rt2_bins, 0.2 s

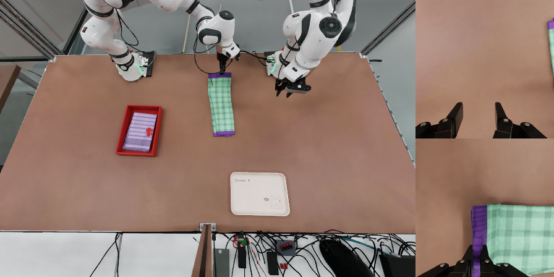R 63 100 91, 2 1 -100, 100 5 2, 12. L 335 396 234, 1 0 -100, -16 -99 0, 46. Camera 825 23 939, -33 -1 -94, 0 100 -2

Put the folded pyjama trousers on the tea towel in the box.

0 141 122 155 128 128 129 254 128 128 128 128 128 128 122
